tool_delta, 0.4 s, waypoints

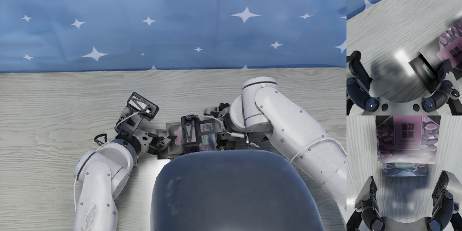R 101 1260 314, -34 94 -4, -10 0 99, 102. L -51 1259 344, 41 64 65, 85 -1 -53, 121. Camera 1300, 0 96 28, 100 0 0

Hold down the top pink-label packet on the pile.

R497499514500496500498 L490499503500500500500
